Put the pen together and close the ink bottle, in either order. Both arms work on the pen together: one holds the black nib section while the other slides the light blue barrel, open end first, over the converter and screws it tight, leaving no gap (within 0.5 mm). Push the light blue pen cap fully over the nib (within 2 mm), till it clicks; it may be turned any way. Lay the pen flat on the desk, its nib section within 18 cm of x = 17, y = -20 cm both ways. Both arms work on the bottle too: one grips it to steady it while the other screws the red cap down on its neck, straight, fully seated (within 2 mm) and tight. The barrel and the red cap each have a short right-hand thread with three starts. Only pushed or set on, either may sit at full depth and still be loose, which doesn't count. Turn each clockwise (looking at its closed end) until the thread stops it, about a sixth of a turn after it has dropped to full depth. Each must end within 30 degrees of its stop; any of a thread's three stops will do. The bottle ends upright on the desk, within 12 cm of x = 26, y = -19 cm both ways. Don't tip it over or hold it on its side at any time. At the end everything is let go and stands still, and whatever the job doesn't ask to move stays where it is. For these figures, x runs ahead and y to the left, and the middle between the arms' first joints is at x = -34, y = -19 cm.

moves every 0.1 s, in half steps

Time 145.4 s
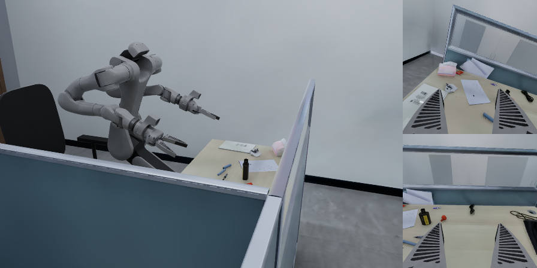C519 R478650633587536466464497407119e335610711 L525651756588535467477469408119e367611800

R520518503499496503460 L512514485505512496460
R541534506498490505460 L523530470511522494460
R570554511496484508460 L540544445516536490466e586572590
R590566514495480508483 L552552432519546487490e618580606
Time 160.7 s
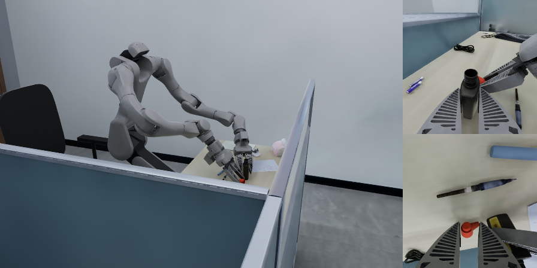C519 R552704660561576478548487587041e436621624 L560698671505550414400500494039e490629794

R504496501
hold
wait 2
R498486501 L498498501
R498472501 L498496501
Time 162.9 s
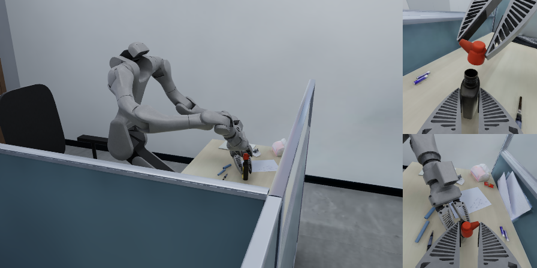C519 R560673671539569560590486458041e441616623 L560698671517551416402497478039e481635797

R515506531523508523490 L505500502
R507504519515504518490 L505500502
R501500508508500510490 L505500502
R500498506 L505500502
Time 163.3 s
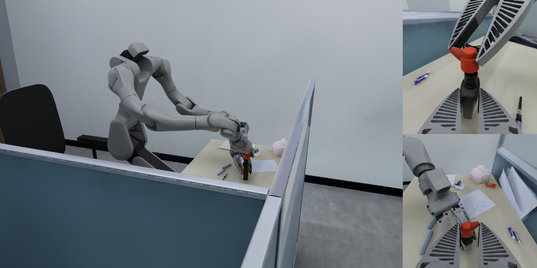C519 R562674674534567566589499454041e448615629 L560698671517551416402497478039e481635797

R498498505 L505500502
R498498505 L505500502
R497498503 L505500502
R497498503 L505500502
L505500502
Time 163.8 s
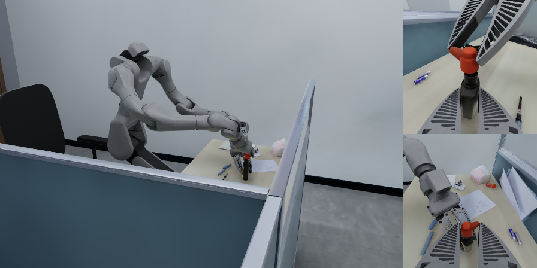C519 R561673674534567566589499455041e448615629 L560698671517551416402497478039e481635797

L505500502
L505500502
L505500502
L505500502
L505500502
L505500502
R497504503505508496490 L505500502
R493510505510518492490 L505500502
R486528497507514495490 L505500502
R485536495 L505500502
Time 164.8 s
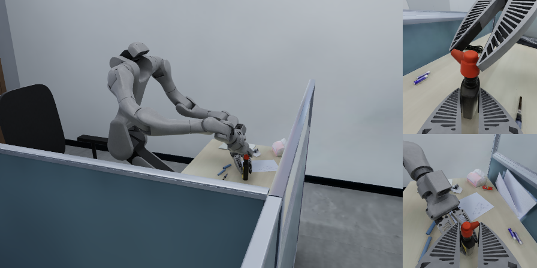C519 R561675675541562566586498449041e441619627 L560698671517551416402497478039e481635797

R497528497 L505500502
R501532496 L505500502
R500524500 L504500501
R500520500 L504500501
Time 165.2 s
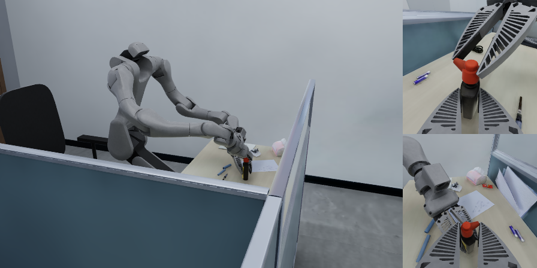C519 R561678675541562567586499448041e441620628 L560698671517551416403497478039e481635797

R500522500 L505500502
R500518500 L503500503
R500516500
R500516500
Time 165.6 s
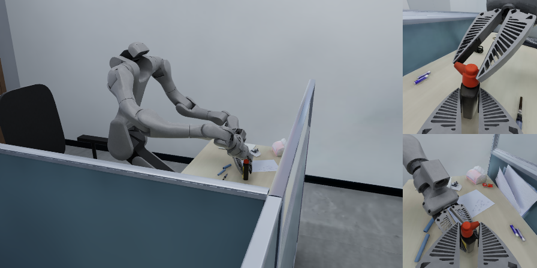C519 R561680675541562567585499448041e440621628 L560698671518551416403497478039e481636797

R499516498498516501490e466510483
R499514498498532501490e437520472
R492510495500538500490 L500500500500486500490
R492510495500538500490 L500500500500472500490
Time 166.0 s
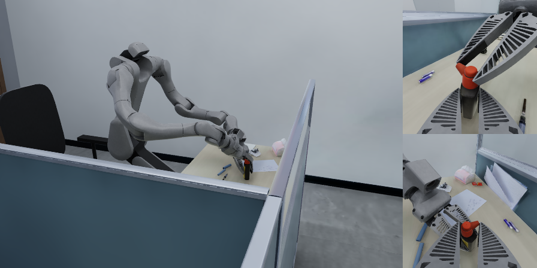C519 R562681675555561556573498431040e431625625 L562698672524551417404498471039e478637797

R488512496500538500490 L496502499499466503490
R489510498498536501490 L494504502499466503490
R489512498499536503490 L494504500499482503490
R491510499500538500490 L494504500
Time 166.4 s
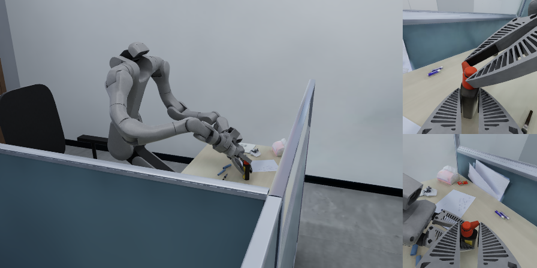C519 R561681674568562540552498414040e422632628 L561698672538550422411497455039e469643796

R493506498499538498490
R493508498500538500490
R496506499500538500490e483556583
R496506499500538500490e486556595
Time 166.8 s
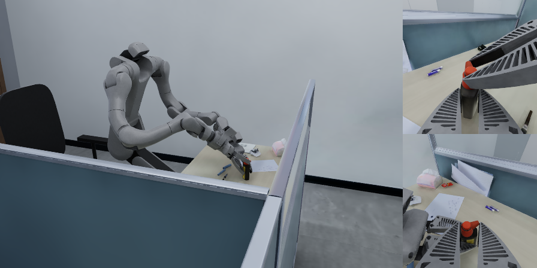C519 R560681674576561520527499404040e418641641 L561698672538550422411497455039e468643796

R494506500499540498490
R494506500499540498490
R493506498500540500490
R495504498500538500490
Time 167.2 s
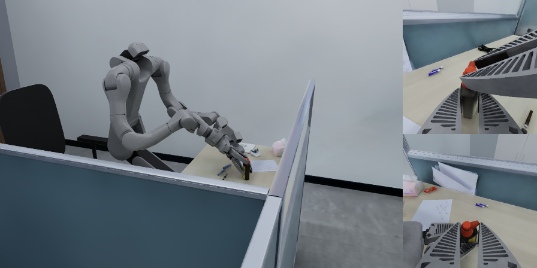C519 R560681674580560498499498400040e417648659 L561698672538550422411497454039e468643796

R496504499500522500490e498508554
R497504499500508500490
R497504497
R497504497
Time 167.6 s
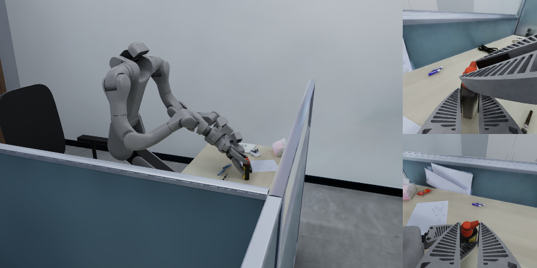C519 R560681674580560493493498400040e417649665 L561698672538550422411497454039e468643796

R497504497
R497504497
R497504497
R497504497
R497504497
R497504497
R497504497
R497504497
R497504497
R497504497501500502523 L500500500500500500523
R497504497501500502523 L500500500500500500523
R497504497498500501522 L500500500500500500522
R499502496498502501505 L503496501500498500505
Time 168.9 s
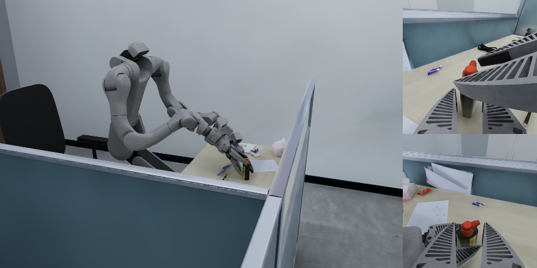C519 R559682674579560493493499400061e417649665 L561699672537551422411496455060e468643796

R501502496 L503496501
L504496501
R501500496 L504496501
R489490498 L497488516
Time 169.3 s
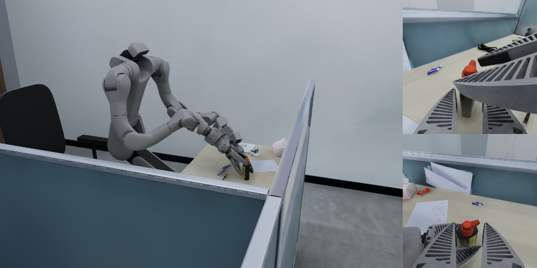C519 R559682673579561493492498400061e416650666 L561698672538551423411497454060e468643797

R478482499 L488478530
R463472505 L472470551
R451466512 L461462563
R464478513497486497500e468500454 L469478543522518485500
